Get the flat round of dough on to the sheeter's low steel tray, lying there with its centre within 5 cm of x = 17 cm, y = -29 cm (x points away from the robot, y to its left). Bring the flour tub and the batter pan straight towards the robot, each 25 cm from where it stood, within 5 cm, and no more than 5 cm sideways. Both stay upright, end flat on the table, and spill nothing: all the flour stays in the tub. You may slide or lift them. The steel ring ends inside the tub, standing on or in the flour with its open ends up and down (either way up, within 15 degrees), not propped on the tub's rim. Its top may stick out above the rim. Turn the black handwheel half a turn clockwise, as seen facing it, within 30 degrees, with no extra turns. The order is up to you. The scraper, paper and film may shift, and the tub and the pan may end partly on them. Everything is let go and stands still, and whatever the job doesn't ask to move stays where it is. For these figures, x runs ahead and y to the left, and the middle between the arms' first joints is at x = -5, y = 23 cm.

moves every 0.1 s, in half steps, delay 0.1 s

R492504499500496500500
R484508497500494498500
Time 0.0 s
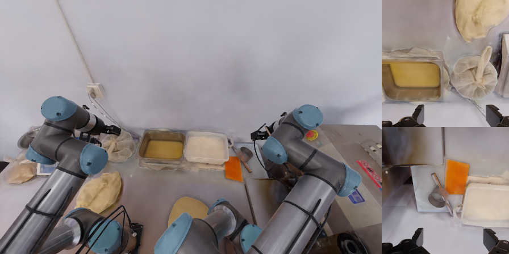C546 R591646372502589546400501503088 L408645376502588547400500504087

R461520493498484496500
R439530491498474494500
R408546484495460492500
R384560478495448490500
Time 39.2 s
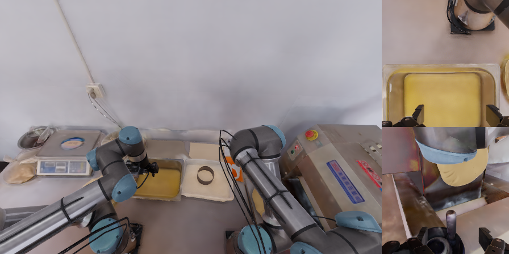C546 R641673274542579545499451587085 L447691347500600500400500506087

R465436463
R476458476
R485476485
R491488491
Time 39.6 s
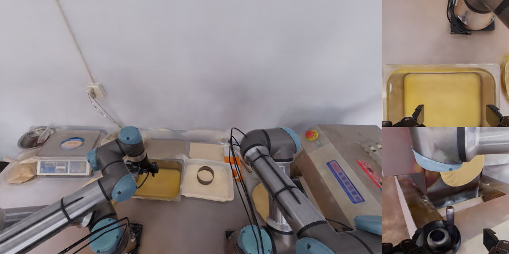C546 R637666270542579545499451587087 L447691347500600500400500506087

R496494494
R498498496
hold
hold
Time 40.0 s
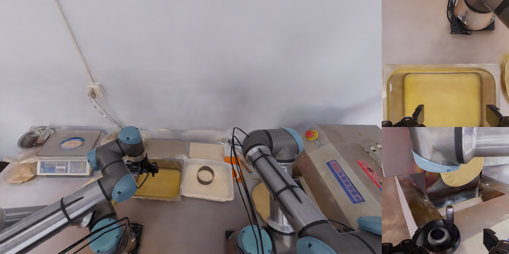C546 R637665269542579545499451587087 L447691347500600500400500506087

hold
hold
hold
hold
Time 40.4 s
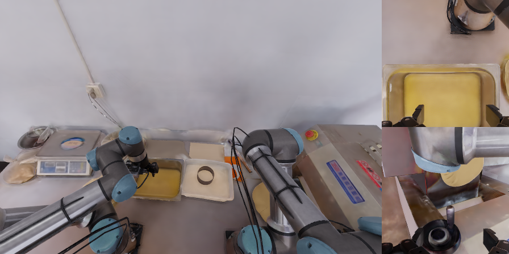C546 R637665269542579545499451587087 L447691347500600500400500506087

hold
hold
hold
hold
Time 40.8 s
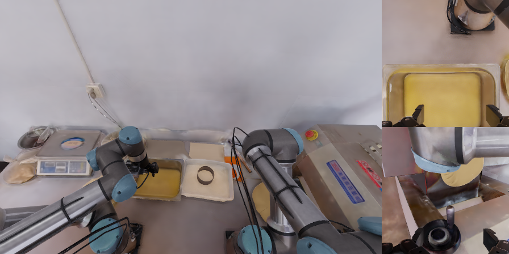C546 R637665269542579545499451587087 L447691347500600500400500506087

hold
hold
hold
hold
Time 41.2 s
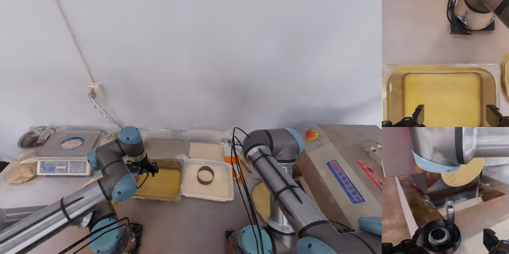C546 R637665269542579545499451587087 L447691347500600500400500506087

done
